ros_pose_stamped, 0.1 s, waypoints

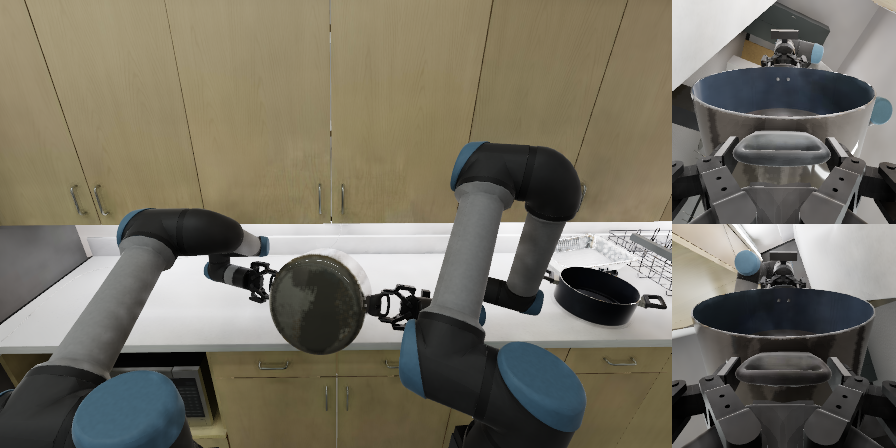R 469 -172 164, 17 98 7, -34 12 -93, 75. L 599 174 166, -51 -85 7, 35 -13 93, 74. Camera -300 39 800, 91 -8 -41, -8 -100 0
right_pose: {position: {x: 0.4689, y: -0.1724, z: 0.1641}, orientation: {x: -0.659, y: 0.181, z: 0.070, w: 0.727}}
right_gripper: {position: 0.0747}
left_pose: {position: {x: 0.5991, y: 0.1735, z: 0.1663}, orientation: {x: 0.680, y: -0.057, z: -0.323, w: 0.656}}
left_gripper: {position: 0.0745}

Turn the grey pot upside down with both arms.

right_pose: {position: {x: 0.4661, y: -0.1714, z: 0.1531}, orientation: {x: -0.623, y: 0.259, z: 0.114, w: 0.729}}
right_gripper: {position: 0.0345}
left_pose: {position: {x: 0.6053, y: 0.1730, z: 0.1545}, orientation: {x: 0.673, y: 0.003, z: -0.384, w: 0.632}}
left_gripper: {position: 0.0341}
